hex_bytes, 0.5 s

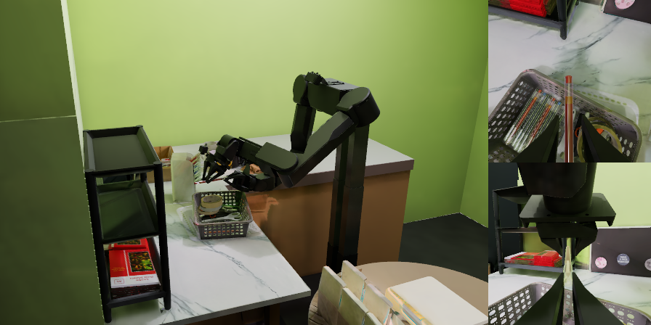R -71 683 1674, -76 -34 -55, -58 0 81, 8. L -147 661 1621, -54 76 -38, -58 -1 81, 24. Camera 856, 0 34 94, 100 0 0

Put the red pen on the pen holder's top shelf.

8EA9B071973B6F0802FFF8C56DC6F68137D27F8BD4
